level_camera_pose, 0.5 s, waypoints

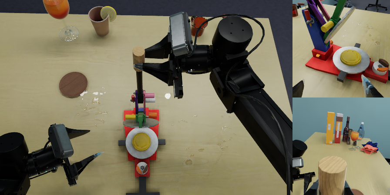R -14 420 282, -100 -1 -3, -3 -3 100, 24. L -148 634 160, 87 27 42, 44 0 -90, 68. Camera 746, 0 91 42, 100 0 0
R496605321400499497497497600024 L463659290587527542544500410068

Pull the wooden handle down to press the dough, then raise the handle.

R496606331400499496496521598000 L463659290587527542544500410069
